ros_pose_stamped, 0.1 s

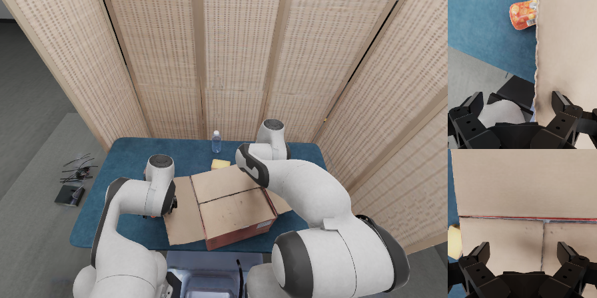R 449 -194 253, 4 3 -100, -93 -36 -5, 85. L 235 223 247, -13 23 -97, 35 -90 -26, 85. Camera -90 -44 1080, 63 1 -78, 4 -100 2
right_pose: {position: {x: 0.4488, y: -0.1943, z: 0.2532}, orientation: {x: -0.823, y: 0.567, z: -0.009, w: 0.023}}
right_gripper: {position: 0.0850}
left_pose: {position: {x: 0.2354, y: 0.2233, z: 0.2471}, orientation: {x: -0.974, y: -0.185, z: 0.041, w: 0.123}}
left_gripper: {position: 0.0850}

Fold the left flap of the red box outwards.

right_pose: {position: {x: 0.4230, y: -0.1365, z: 0.2478}, orientation: {x: -0.818, y: 0.574, z: -0.025, w: 0.033}}
left_pose: {position: {x: 0.2307, y: 0.2284, z: 0.2063}, orientation: {x: -0.983, y: -0.171, z: 0.010, w: 0.069}}
